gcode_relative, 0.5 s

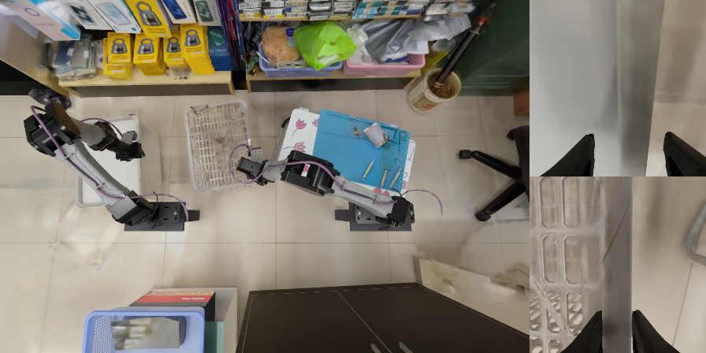R 208 57 234, 29 21 -93, 16 -97 -17, 17. L 269 611 239, -1 -1 -100, 16 -99 1, 45. Camera 0 -1 1296, 16 1 -99, 0 -100 -1

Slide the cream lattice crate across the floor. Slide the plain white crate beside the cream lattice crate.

T1 G91 G1 X-1.5 Y-1.6 Z6.4 A0.2 B0.4 C-0.1 S45.5
T2 G91 G1 X0.9 Y-1.5 Z54.3 A0.5 B-0.1 C-0.2 S46.2
